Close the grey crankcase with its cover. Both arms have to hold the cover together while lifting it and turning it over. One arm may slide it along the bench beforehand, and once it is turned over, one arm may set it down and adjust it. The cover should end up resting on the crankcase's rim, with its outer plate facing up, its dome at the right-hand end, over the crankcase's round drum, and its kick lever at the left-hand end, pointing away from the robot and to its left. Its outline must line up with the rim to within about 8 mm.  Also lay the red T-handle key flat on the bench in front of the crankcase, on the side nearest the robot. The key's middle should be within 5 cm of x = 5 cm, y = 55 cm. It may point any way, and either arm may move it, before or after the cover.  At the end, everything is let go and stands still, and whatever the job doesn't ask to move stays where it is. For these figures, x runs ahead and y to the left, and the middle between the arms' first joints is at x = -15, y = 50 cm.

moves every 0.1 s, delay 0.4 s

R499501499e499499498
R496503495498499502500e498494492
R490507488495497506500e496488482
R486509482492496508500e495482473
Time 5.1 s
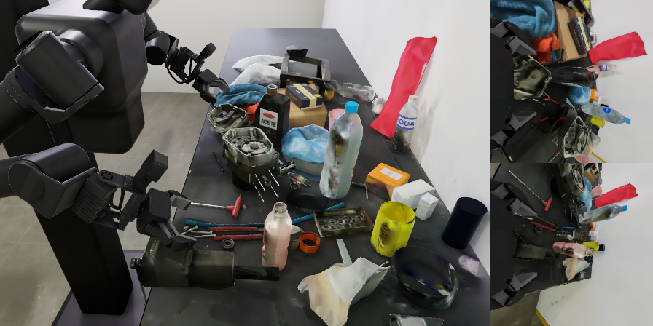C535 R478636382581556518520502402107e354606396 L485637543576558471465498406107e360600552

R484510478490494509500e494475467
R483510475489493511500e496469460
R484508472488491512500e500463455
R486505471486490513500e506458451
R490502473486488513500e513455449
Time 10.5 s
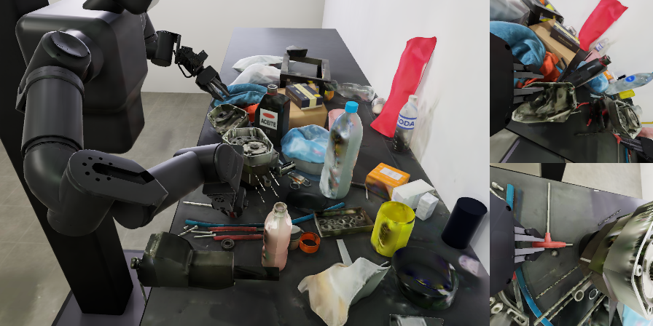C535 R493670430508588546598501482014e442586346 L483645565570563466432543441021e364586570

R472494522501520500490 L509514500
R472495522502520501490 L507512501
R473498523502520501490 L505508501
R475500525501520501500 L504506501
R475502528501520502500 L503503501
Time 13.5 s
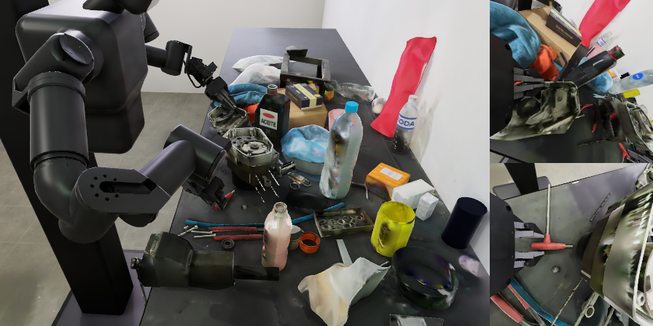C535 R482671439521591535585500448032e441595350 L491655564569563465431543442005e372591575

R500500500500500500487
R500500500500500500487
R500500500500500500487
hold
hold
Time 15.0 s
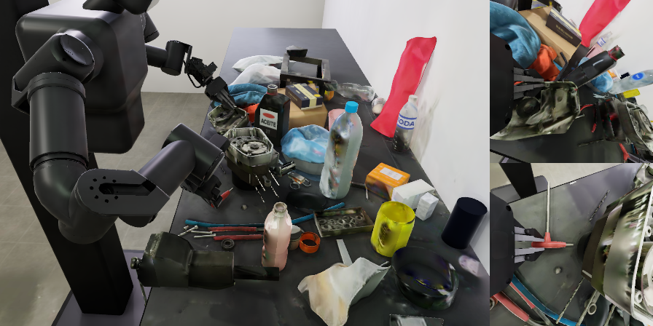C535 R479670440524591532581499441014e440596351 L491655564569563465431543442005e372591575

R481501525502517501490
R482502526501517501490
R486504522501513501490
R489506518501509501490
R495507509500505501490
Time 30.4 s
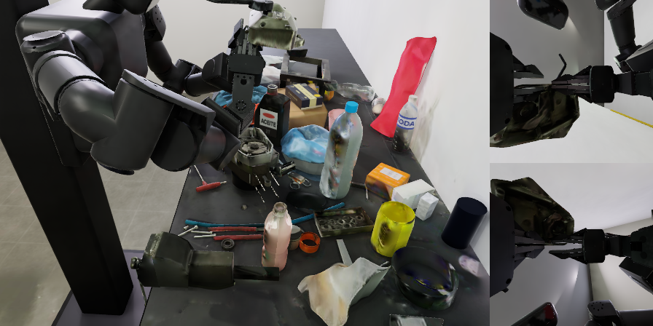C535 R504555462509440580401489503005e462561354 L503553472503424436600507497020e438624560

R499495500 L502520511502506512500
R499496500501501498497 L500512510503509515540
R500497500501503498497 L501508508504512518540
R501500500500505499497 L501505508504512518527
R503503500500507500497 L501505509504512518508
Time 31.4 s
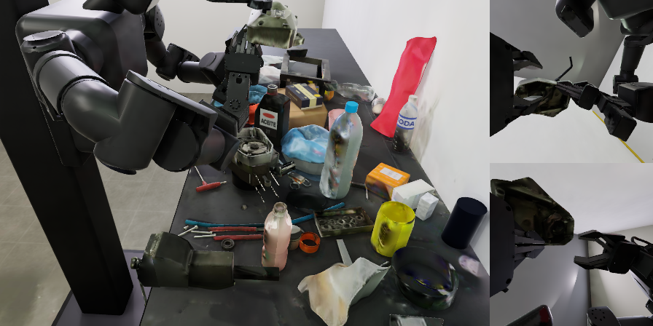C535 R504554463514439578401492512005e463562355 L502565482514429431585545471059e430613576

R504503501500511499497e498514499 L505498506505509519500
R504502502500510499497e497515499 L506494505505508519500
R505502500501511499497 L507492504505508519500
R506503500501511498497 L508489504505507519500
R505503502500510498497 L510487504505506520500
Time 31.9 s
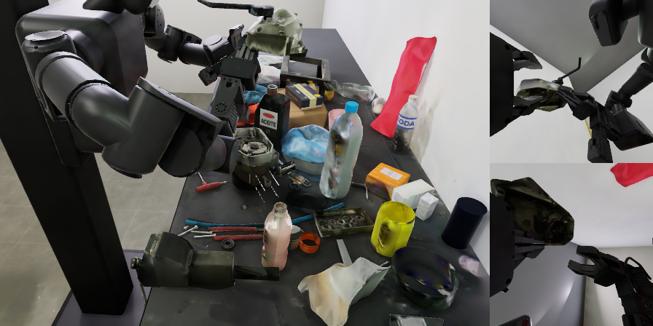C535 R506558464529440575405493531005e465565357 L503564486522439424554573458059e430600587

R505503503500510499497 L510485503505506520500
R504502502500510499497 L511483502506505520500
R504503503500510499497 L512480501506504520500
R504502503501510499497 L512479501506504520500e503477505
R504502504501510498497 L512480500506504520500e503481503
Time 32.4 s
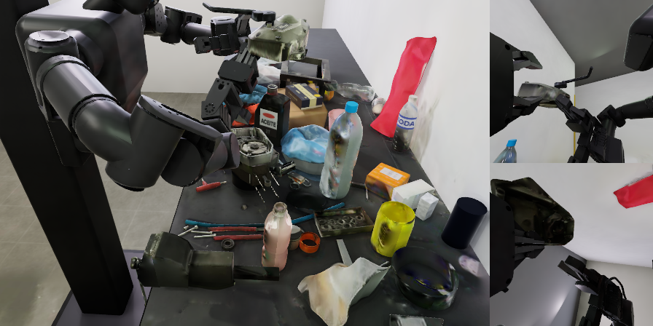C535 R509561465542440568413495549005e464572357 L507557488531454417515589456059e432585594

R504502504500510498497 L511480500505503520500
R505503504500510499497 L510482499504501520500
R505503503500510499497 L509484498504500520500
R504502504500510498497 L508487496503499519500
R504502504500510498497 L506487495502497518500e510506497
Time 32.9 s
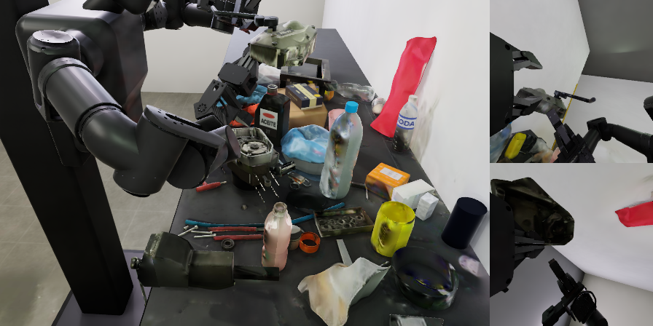C535 R512564466554440559425497566005e465576359 L512546488537474411473589463059e434573597

R505502504500510499497 L504489492501496518500
R505502504500510499497 L502489491500496517500
R505502504500510498497 L501492490500494518500
R505502504500509498497 L501493489500493517500
R507503503500510498497 L499494487499491516500
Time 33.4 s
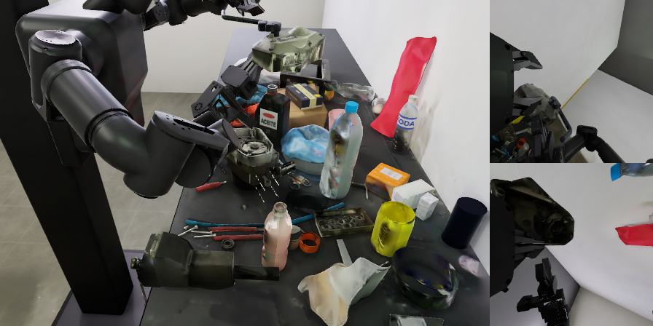C535 R516567466565440547440498580005e467580363 L517539486546494411441572465059e438569597

R507503503499511498497 L499496485499490516500
R505502503499509498497 L497499483499489515500
R504501502500507498497 L497500483499488515500
R504500501500506499497 L497503482499487515500
R503499502500504499497 L498505481499486516500
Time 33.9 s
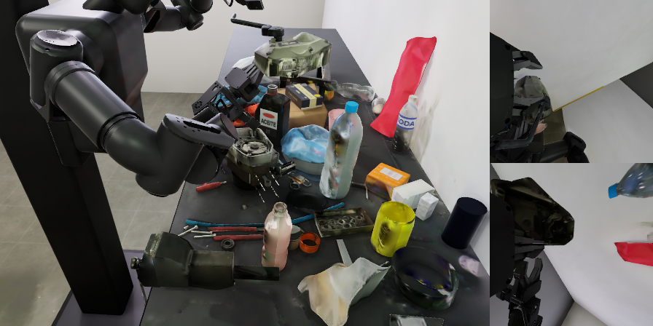C535 R520570467572440534456499590005e470584368 L518539481557511419424546453059e452571590

R501498501 L498508480499487517500
R500498501 L499509481499487517500
R500497500 L498510482500487515500
R500497500 L498509483500489514500
R500497500 L498507486499492511500
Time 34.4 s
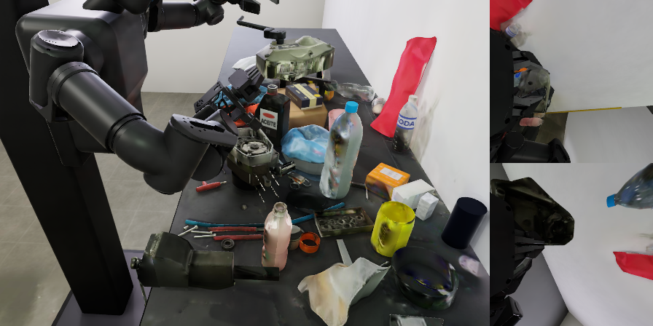C535 R522572468575439527466500594005e472586372 L516542473570529435429519432059e471563578

R500497500 L500505490500494507500
R500497500 L500504494500497503500e500488499
R500498500 L501501497e497490504
L503500502
L502501501
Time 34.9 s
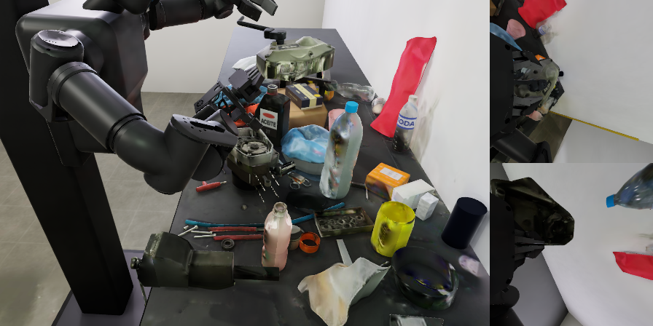C535 R522572468575439527466500594005e472586372 L515546466573546449442501418059e480555568

L502501501
L502501501
L502501500
L502501500
L502501500
L502501500
L502501500
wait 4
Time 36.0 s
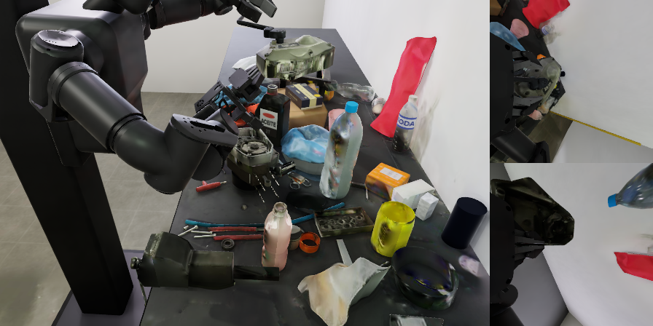C535 R522571468574439527466500594005e472586372 L515547465573547450443500418059e480553568

L504506497501500500493
L508512494501500500493
L508515492501500500495
L507516492e499496501
L505514493e497494503
L506511499
L503508499
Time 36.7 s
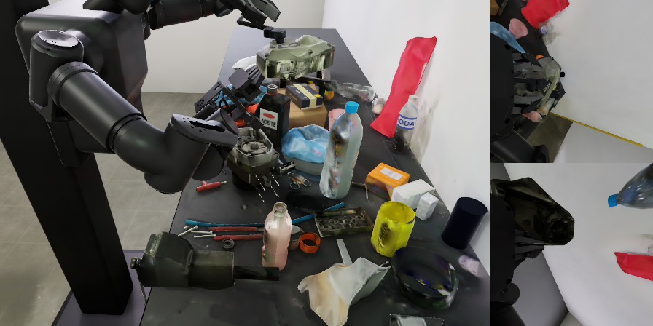C535 R522571468574439527466500594005e472586372 L517549463573547451444501417053e480553567

L500508500
L500505500500500501460
L500502501500500501460e497495503
L500500501500500500460e497495503
L500500502500499500465
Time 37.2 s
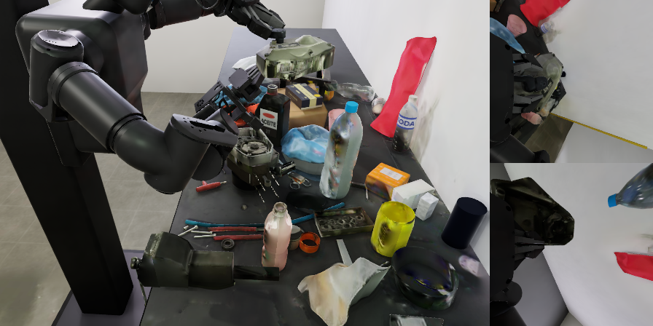C535 R522571468574439527466500594005e472586372 L520555461573547451444502417053e480554567

L500500501500499500465
L501500501500500500465
hold
hold
hold
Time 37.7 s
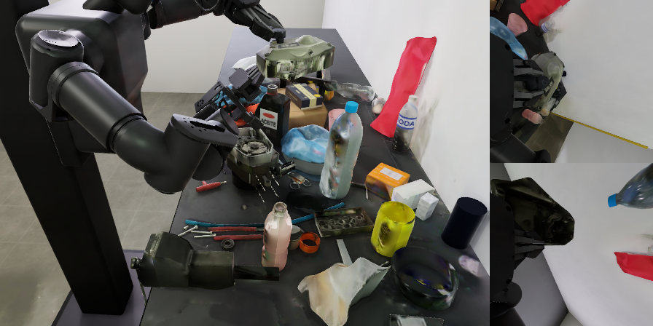C535 R522571468574438527466500594005e472586372 L520556461573547451443501418036e480553568

hold
R500500500500500500521
R500500500500500500521
R501502499500501501516
R503502496500502501506
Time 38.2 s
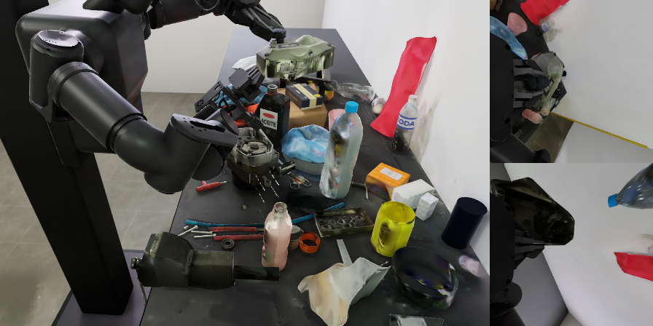C535 R522571468574438527466500594005e472586373 L520556461573548450443501418036e480553568

R503502496
R504502496
R504502496
R501510495 L500494501
R498518494 L500489502500501499490
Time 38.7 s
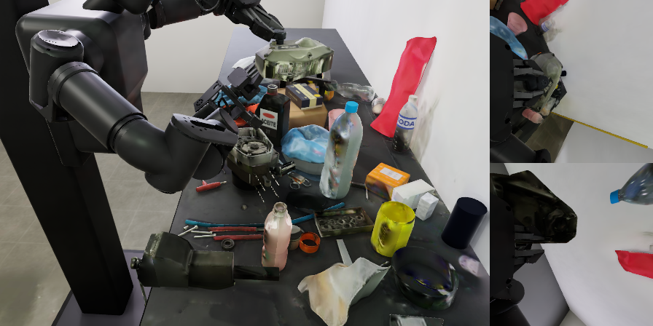C535 R521571469573438528465501594022e472586373 L520556461572548450443501418036e480553568

R496525493 L501480502500502498490
R495529495498501503500 L503470502498502498490
R489529493496496506500 L503465504497503497490
R482525490495492509500 L502468506497505497490
R473521486494488511500 L501474510497509497490
R468516484493485512500 L502477514496511497490
R468515482492485512500 L503484519496513497490
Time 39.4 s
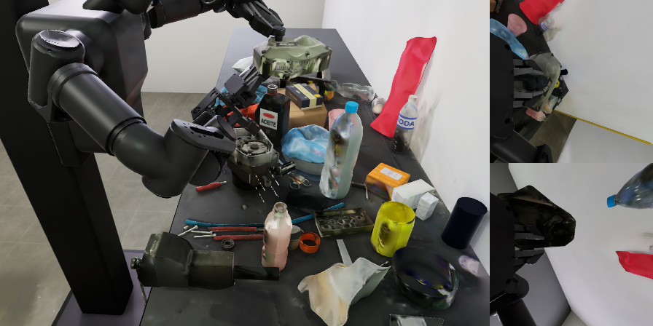C535 R518575467572436528464501593024e470588371 L519553461569550448439501421036e479550569

R468515482492485512500 L504490522495515498490
R468518480493488512500 L503497522495516499490
R467519479494490511500 L503501521495516498490
R469524480496495507500 L501508519495517499490
R473528479498501504500 L499514517496518499490
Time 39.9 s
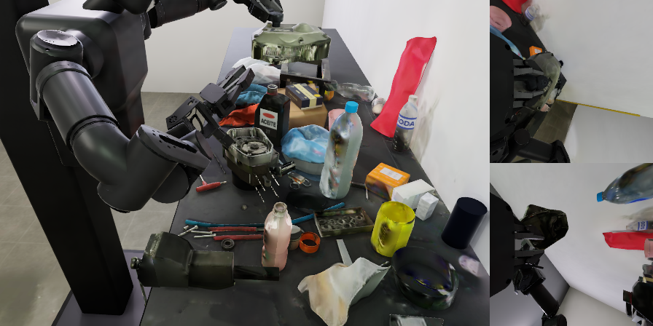C535 R502579462569451553440503580024e458581355 L518547467555548432422501438036e473551575

R479528484499501505500 L498522514496518499490
R484525488499501505500 L497526512495518499490
R493518493498502504500 L496529510495519499490
R499514496499502504500 L496530510496519499490e487525505
R501510497499501504500 L495532508496519499490e493524501
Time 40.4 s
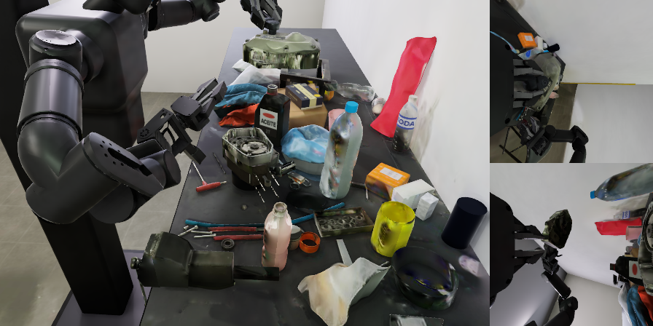C535 R485585453564459565430503571024e442577343 L518556477528545415405499468036e466562583

R501510499499501504500e493504498 L496530506495519499490
R501510498499501503500 L494531505496520500490
R500509498499501503500 L495532504496519500490
R501509498499501503500 L494530502496520500490
R501509498499501503500 L493530501496520499490
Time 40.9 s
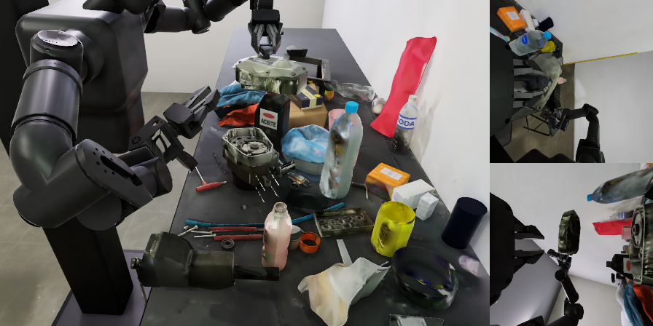C535 R482588451565460565430502571024e439577342 L516573483497541409400500503036e459574586

R501509499499501503500 L493528499495520499490
R501509499499501503500 L492528498495520500490e515526475
R501509499499501503500 L494527497496517500490e513524476
R501509499499501503500 L495525495495514500490
R501509499499501503500 L497521496496508499490
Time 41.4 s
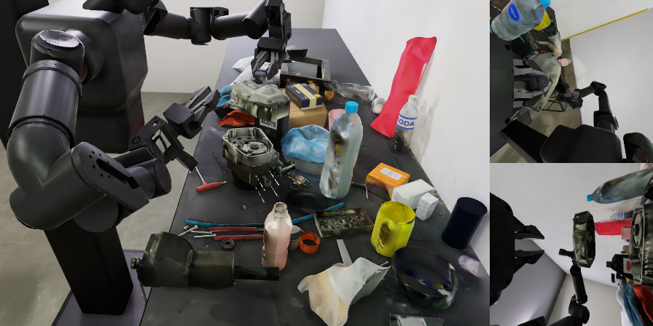C535 R482588451565460565430502571024e438578342 L512593487465539414407501538036e462584581

R501508499 L498518496497504500490
R500505499 L499511497497502500490
R500503499 L500506496
R500502499 L500499496e502497501
R500502499 L500495497e502495502
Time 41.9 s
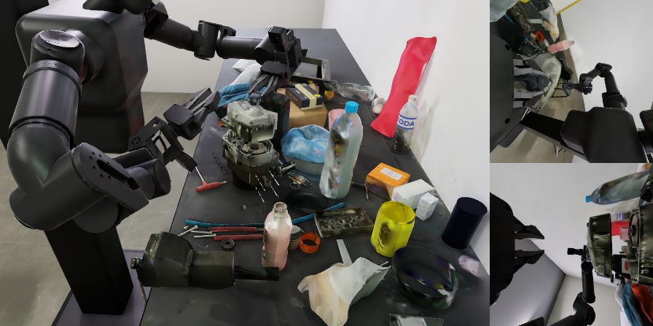C535 R482589451566461564430501572024e437578342 L510609487446536424419502558036e466594572

R500502499 L500491498
R500502499 L501490498
R500502499 L500490497
L501490497
L501490497
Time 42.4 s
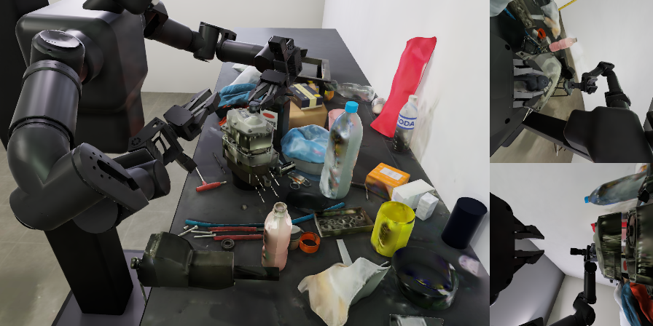C535 R482590451566461564430501572024e437579342 L510614487445535424419501559036e466595571

L501490497
L500491497
L500491497
L500493498
L500493498
L500497497498502497490
L501502496498503495490
L501504496499502496490
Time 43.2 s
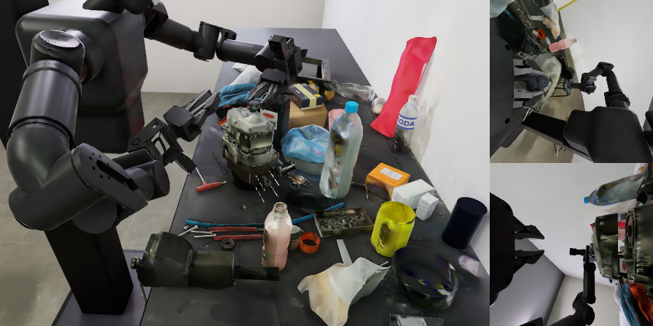C535 R482590450566462564431500572024e437579342 L510614487445535424419501559036e466595571

L500504497
L499503498
L499503498e502496500
L500503497e503495501
L501501499
L501500499
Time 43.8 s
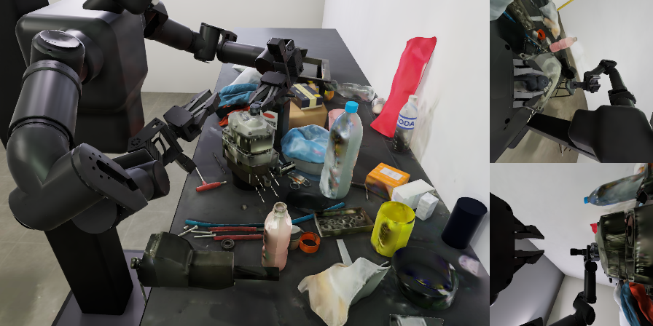C535 R482590450566462564431500572024e437579342 L510617486445538425421505561036e467595570

L501503499
L501503499
L501502499
L501502499
L501502499
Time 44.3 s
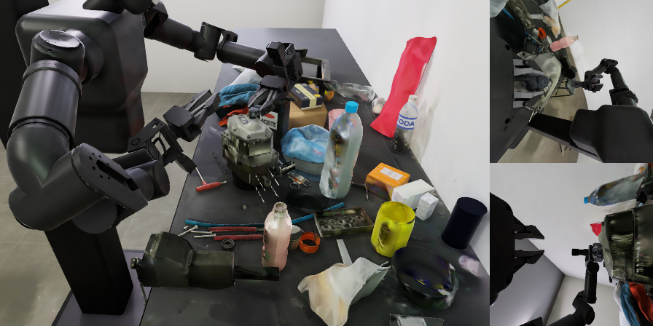C535 R482590450566462564431500572024e437579342 L509619486445537425421505561036e467595571

L501502499
L501502499
L501502499
L501502499
L501502499500500500525
L501502499500500500525
L500503500500500500522
L500503500500500500506
L500503500
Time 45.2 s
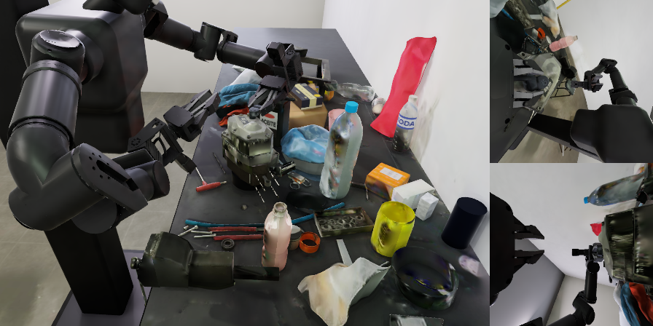C535 R482590450566462564431500572024e437579342 L510619486445537425421506561037e467595570

L499503499
L499503499
L499494499
L499486500
L504477506501496499500
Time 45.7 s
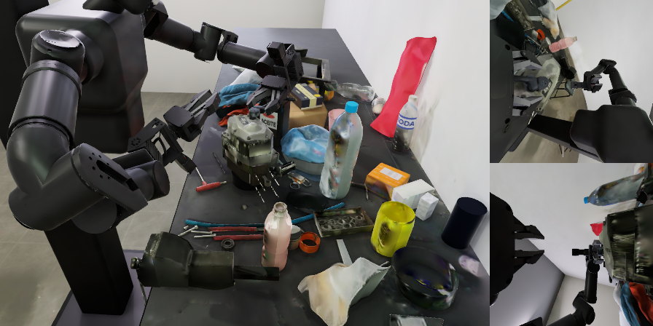C535 R482590450566462564431500572024e437579342 L510619486445536425421507561060e467595570

L509474511501492499500
L513470518501489499500
L515469521501487500500
L514475519501489499500
L510482515501491499500
L504492507501495500500
